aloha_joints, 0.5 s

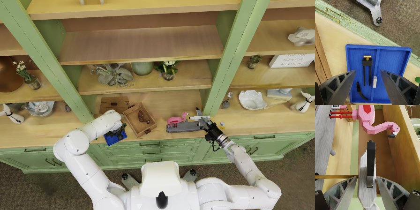R joints 79 21 -115 -83 -37 -26 -39, 502 -320 130, 84 55 0, 2 -3 100, 38. L joints -37 -58 68 -95 -4 -15 -40, 478 276 67, 18 10 -98, -46 89 1, 44. Camera -85 4 1265, 54 -2 -84, -7 -100 -2
[-0.638, -1.008, 1.195, -1.662, -0.063, -0.268, -0.706, 0.51, 1.382, 0.359, -2.003, -1.444, -0.646, -0.453, -0.680, 0.44]

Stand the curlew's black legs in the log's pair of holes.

[-0.671, -1.015, 1.230, -2.028, 0.110, 0.292, -0.694, 0.51, 1.184, 0.233, -1.986, -1.571, -0.574, -0.317, -0.807, 0.44]
